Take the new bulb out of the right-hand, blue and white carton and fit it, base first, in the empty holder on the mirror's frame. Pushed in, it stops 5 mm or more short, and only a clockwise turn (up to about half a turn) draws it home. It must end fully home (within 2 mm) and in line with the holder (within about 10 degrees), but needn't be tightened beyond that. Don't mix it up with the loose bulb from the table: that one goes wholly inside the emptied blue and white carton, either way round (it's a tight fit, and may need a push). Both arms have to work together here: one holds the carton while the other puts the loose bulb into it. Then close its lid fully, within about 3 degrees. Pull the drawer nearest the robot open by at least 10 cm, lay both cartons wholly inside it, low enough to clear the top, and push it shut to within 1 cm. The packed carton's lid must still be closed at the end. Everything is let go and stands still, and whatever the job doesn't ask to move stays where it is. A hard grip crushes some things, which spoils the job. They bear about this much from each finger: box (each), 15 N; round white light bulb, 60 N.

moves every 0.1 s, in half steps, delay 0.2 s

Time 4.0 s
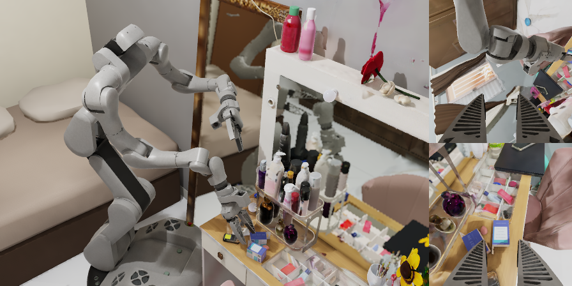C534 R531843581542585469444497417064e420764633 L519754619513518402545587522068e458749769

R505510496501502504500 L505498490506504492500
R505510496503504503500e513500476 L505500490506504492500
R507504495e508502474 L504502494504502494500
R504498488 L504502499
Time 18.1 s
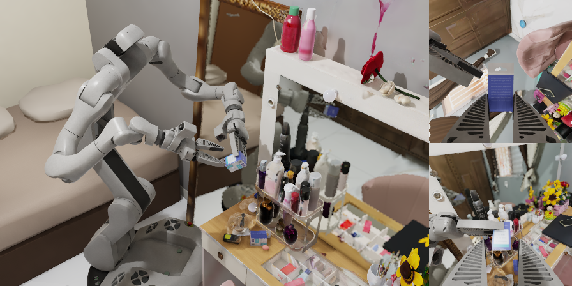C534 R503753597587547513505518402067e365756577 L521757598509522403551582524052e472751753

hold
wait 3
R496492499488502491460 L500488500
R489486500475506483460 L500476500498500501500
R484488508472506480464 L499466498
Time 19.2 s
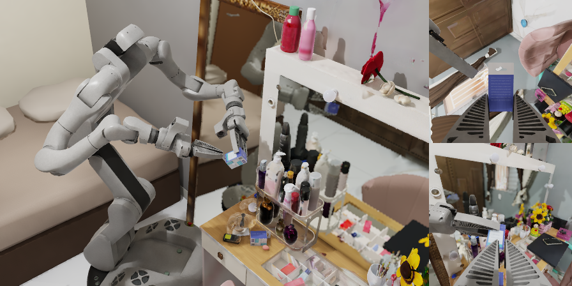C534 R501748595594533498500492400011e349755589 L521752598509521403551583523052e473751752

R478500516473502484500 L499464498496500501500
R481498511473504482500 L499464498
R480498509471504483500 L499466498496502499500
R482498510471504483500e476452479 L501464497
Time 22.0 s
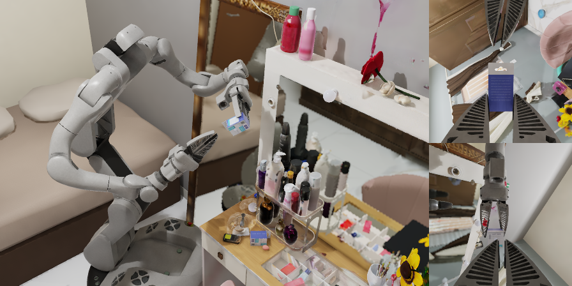C534 R496728598572432512433427490011e351758591 L522714597507511401551585513052e484743748

L499492498
L500494500
hold
hold
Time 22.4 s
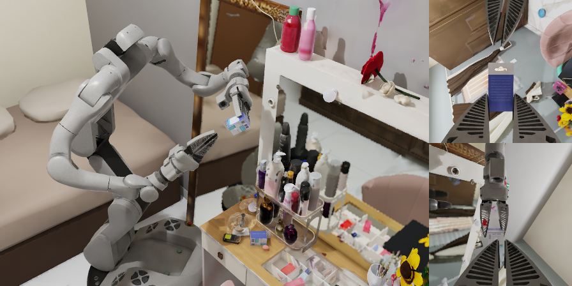C534 R496728598572432512432427490011e352758591 L522713597507510401551585513052e484743748

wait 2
R516496503 L493490498501502485500
R533492503498500501500 L484480497502502470500
R523490500 L480480498503502461500
R508494497e507512521 L480478498503504461500
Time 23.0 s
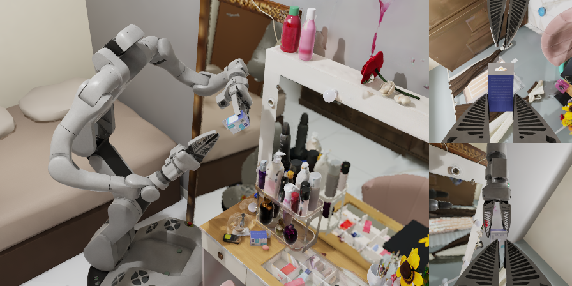C534 R498728598572432512433427490011e353759591 L521711596507510401556582512052e484742748

Re501512527 L478482497503504461500
R499500496 L478482497502502459500
L474484499503502461500
L474486499503504461500
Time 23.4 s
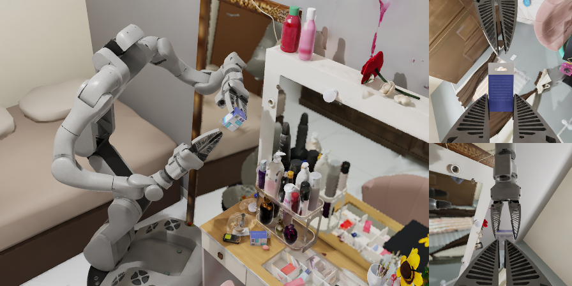C534 R500726598572432512432427491011e355761594 L516706596507509401576564511052e486740748

Re500506517 L485492501502502476500
Re502506516 L496500501501500491500
L504504501
L507506502
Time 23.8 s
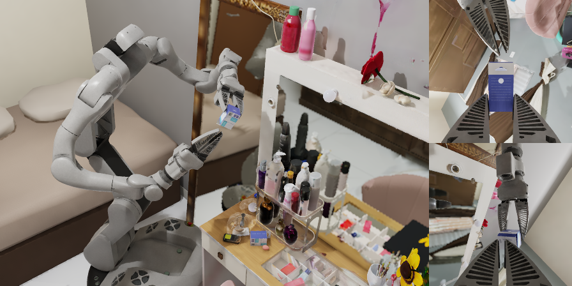C534 R500726598572432512432427491011e355762595 L512703595507508401587548510052e487739748

L516512503501498515500
L527518503500496530500
L529522503499496539500
Re503508520 L530522502499496539500
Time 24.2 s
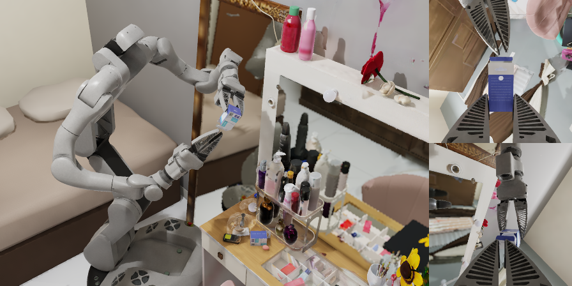C534 R500727598572432512432427491011e355762596 L513704596507508401584553510052e487739748

Re504510524 L522516501500496523500
L517516500501496521500
L513518502500498523500
L516518503500498523500
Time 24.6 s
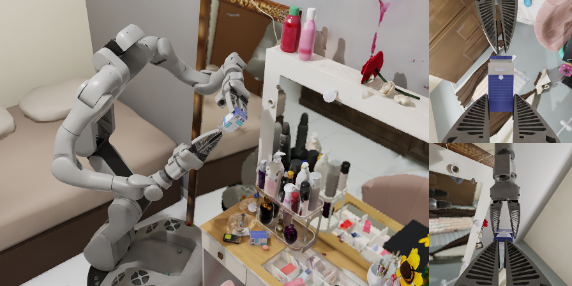C534 R500727598572432512432427491011e355763598 L518707596507509401571569512052e486741748

L511512500499498515500
Re504510524 L508512499500498513500
Re505510526 L506514500501498515500
L509514501499498515500
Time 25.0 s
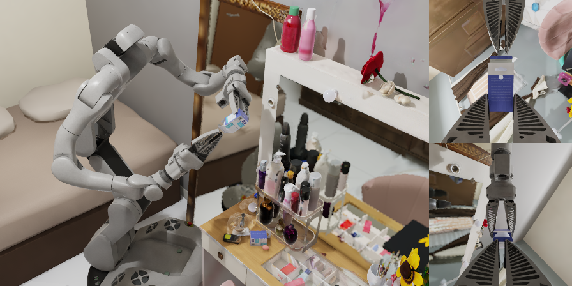C534 R500727598572432512432427491011e355763599 L520709596507510401562578512052e485742748

L509514501499498515500
L509516501499498515500
L506512500500498511500
Re504506518 L504508501502500506500
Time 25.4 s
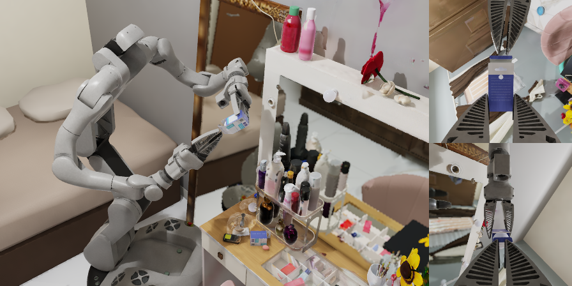C534 R500727598572432512432427491011e356764601 L521711597507510401554583512052e484743748

Re504506518 L502504499
hold
hold
hold
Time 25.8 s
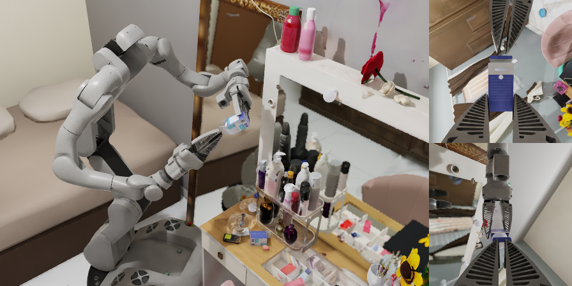C534 R500727598572432512432427491011e356765603 L522712597507510401551585512052e484743747

hold
hold
hold
hold
hold
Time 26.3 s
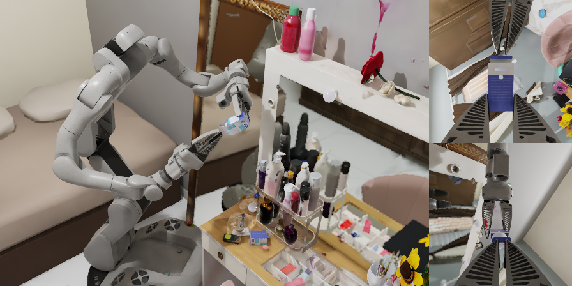C534 R500727598572432512432427491011e356765604 L522712597507510401551585512052e484743747

R500498519
R499496539
R507490527
R518486502
R516488484
R508492474e514506504
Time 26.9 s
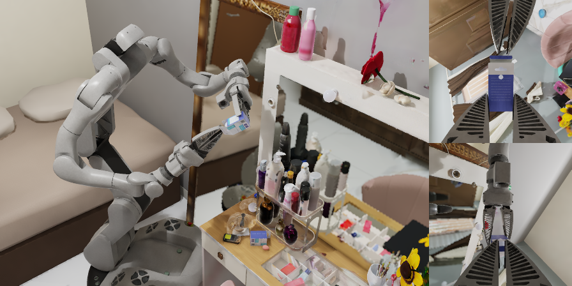C534 R501726603573432513433426491011e356765606 L522712597507510401551585512052e484743747

R502496482e509506507
R506492487
R511490490
R512490487
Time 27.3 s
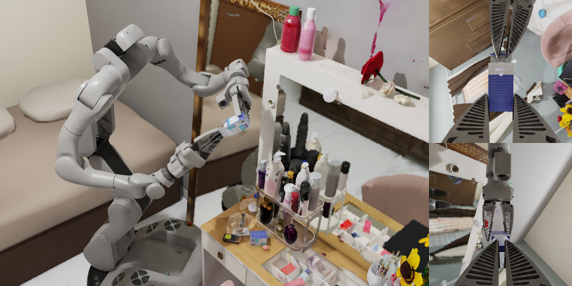C534 R502726599572432512433427491011e358766606 L522712597507510401551585512052e484743747

R512490492
R511488494
R511488494
R511488496e514508510
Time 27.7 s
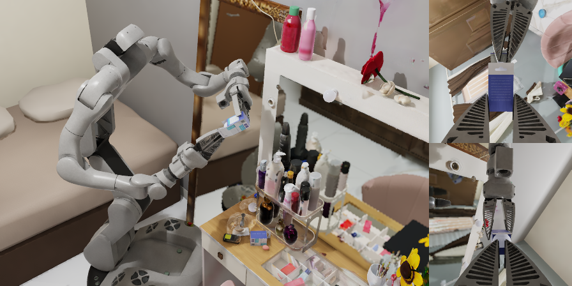C534 R505725598573432512433426491011e360767605 L522712597507510401551585512052e484743747

R511488496e515508512
R506490498
R502494499
R502496499
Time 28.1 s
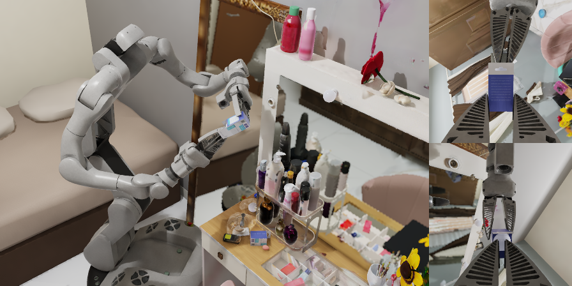C534 R506723597572432512433427491011e362768606 L522712597507510401551585512052e484743747

R502494499
R500494500
R500494500
R500496500
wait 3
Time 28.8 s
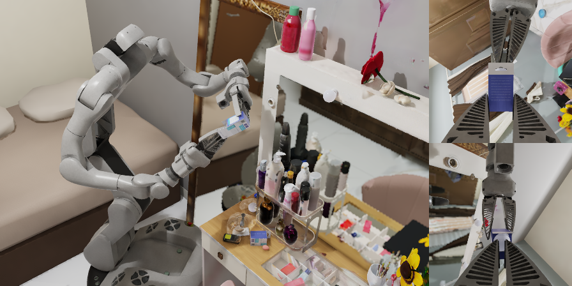C534 R507723597572432512433427491011e363768606 L522712597507510401551585512052e484743747

hold
R500500500501500497532 L498498501499500492500
R500500500501498496532 L496494499501502485500
R503502501500500489517 L496492499502502480500
R503502503500500483500 L496490499501502478500
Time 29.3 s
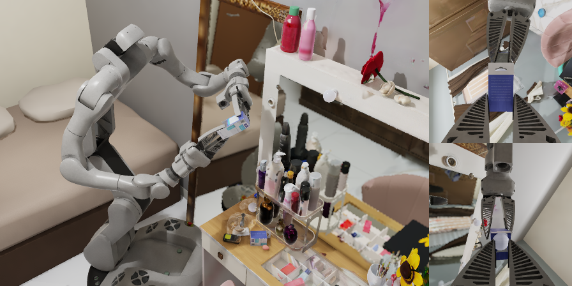C534 R507723596571431512432428491033e364768606 L522712597507510401553584512052e484743747

R504502499502502489500 L496492499500500487500
R503500497e517506511 L500494500
hold
L504500501
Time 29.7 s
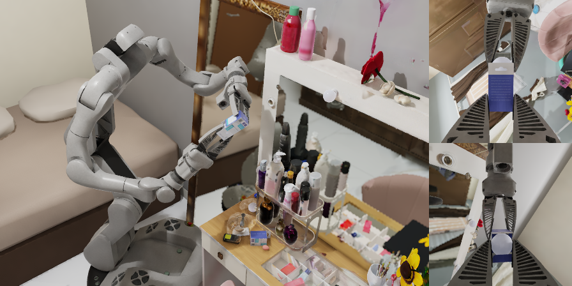C534 R507723597566426512427433491042e369770607 L520711596506510401561578512052e485742747

L504500501
L504500501
L504500501
hold
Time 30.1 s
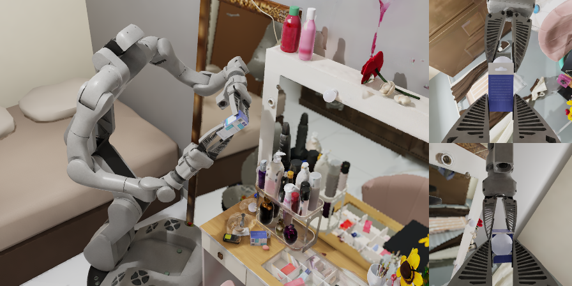C534 R507723597566426511426433491042e369770608 L520711596507510401562578512052e485742748

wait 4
R500500500500500500495
R500500500500500500495
R500500500500500500495
R500500500500500500495
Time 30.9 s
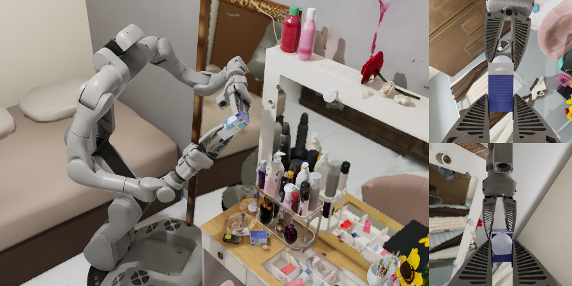C534 R507723597566426511426433491041e369770608 L521711596507510401562578512052e485742748

R500500500500500500495
R500500500500500500508
hold
hold
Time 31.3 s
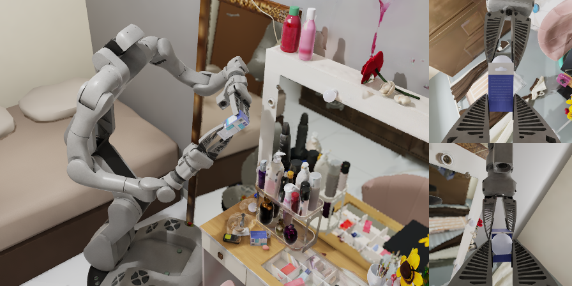C534 R507723597566426511426433491040e369770608 L521711596507510401562578512052e485742748

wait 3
L512490504
L522480509
L527474516
L526472519
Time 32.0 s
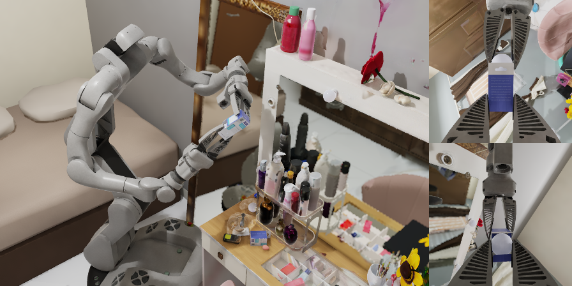C534 R507723597566426511426433491040e369770608 L522710597507510401562578512052e485741748

L520476527
Re509504514 L511482532
Re510504516 L505488526
L505490520
